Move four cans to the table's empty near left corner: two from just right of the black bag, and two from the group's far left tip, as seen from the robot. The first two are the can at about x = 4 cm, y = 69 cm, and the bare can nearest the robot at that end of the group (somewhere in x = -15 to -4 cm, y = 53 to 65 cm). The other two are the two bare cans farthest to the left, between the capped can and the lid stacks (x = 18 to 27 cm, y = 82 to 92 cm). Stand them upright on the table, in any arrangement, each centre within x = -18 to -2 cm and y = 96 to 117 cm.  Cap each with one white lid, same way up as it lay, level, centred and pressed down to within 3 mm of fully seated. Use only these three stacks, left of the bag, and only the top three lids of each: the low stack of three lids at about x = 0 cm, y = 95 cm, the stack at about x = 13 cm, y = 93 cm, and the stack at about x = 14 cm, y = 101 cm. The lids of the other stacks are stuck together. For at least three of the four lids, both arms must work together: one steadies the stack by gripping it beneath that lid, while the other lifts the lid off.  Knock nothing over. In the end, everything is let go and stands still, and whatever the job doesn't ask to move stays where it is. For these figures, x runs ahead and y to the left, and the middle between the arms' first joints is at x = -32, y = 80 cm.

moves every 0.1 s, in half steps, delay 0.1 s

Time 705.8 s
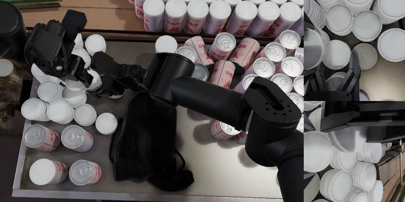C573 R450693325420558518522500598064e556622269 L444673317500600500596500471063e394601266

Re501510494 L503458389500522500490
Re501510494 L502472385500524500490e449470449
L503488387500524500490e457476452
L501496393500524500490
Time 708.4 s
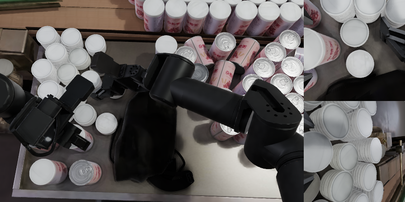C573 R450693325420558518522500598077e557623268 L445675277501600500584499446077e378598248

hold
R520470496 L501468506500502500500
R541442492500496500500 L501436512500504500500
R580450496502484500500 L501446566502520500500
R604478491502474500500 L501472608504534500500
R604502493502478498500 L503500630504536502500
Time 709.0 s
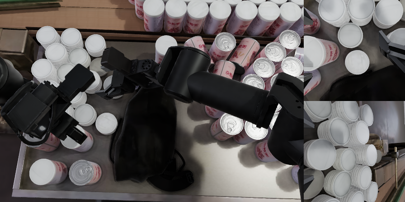C573 R461685322419558510513501599077e568619269 L445667284501600499578499437077e381596253

R584504494502482498500e551500485 L505514628502534500500
R540500496500490500500e525506487 L507536612500524498500
R512498503 L501548610502520500500e553484551
R496496498 L499554593500518502500e546488540
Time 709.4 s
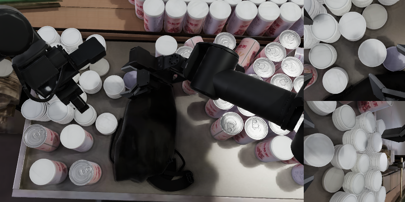C573 R475686321419559502503500600077e577618267 L446672306501600500564499423077e393596267

R496498500 L500554582500516502500e544486536
L501532550500510502500e528490523
L495510515
R496498498 L496498502
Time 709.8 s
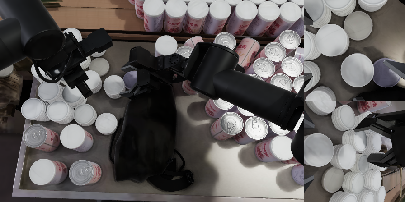C573 R475686322419559502503500600077e577618267 L446680318500600499558499419077e400594272

hold
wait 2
L510520523502512500500
L519542544500524500500
L518552534500522502500
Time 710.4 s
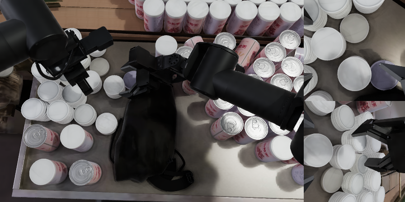C573 R475686321419559502503500600077e577618267 L448682321501600500553499415077e401594273

L504550522500512504500
L501540508
L500530500
L500516498
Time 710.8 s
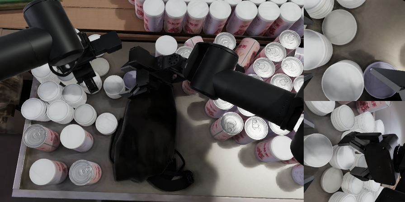C573 R475686321419558502503500600077e577618267 L449691326500600500546500411077e407595276

L500506498
L502500500500502498460e502488504
L500498500500502500460e500484504
L496496502500500502464
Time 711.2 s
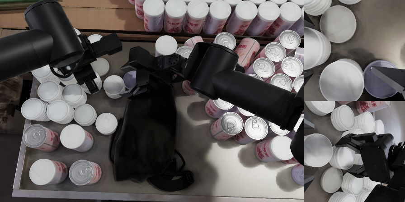C573 R475686321419558502503500600077e577618267 L450692325501600500546499411065e407595277

L500496500500500500467
L500486500500500500467
L498476500500500500467
L495450492
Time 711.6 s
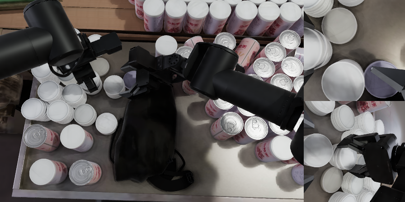C573 R475686321419558502503500600077e577618267 L449690325500600500546500411064e407593277

L492428485
L500414456502494500490
L504414423502490500490
L512424396502490498490e448486465
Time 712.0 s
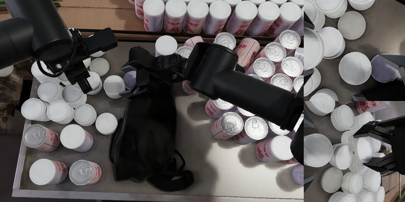C573 R475686321419558502503500600077e577618267 L448677318499600499549500413064e401588274

L511434388502488498490e450474465
L507454373500488500490
L504472359500486500490e441474450
L503490349498486500490e442484444
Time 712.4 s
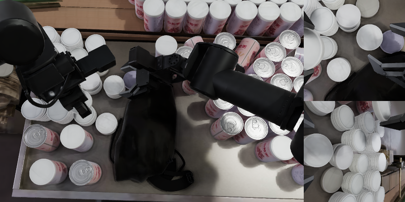C573 R475686321419558502503500600077e577618267 L451666296501600501556500417064e392585267

L499502355498490500490
L505504367498490500490
L507502369498490500490
L505502391498492500490
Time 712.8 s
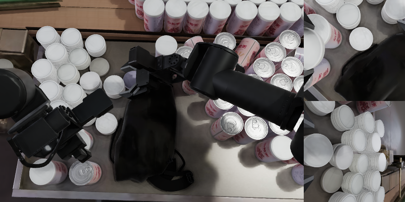C573 R475686321419558502503500600077e577618267 L452665268500600501564501423064e382584257

L505502407
L503502449
L500502480
hold
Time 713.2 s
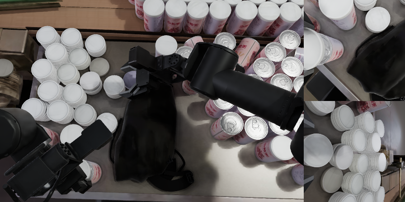C573 R475686321419558502503500600077e577618267 L453665254500600500565500424064e378587252

hold
L500520500
L502542500
L502542496
L501534494
